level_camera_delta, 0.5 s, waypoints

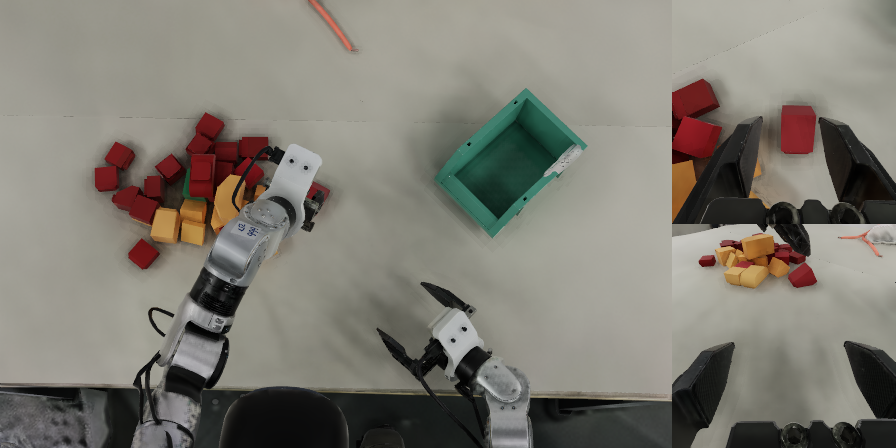R 93 1171 205, -69 30 66, 70 4 71, 82. L -42 1162 379, 29 77 57, 88 1 -47, 41. Camera 1227, 0 96 27, 100 0 0

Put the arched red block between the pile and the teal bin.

R500500500 L423455503495472500501
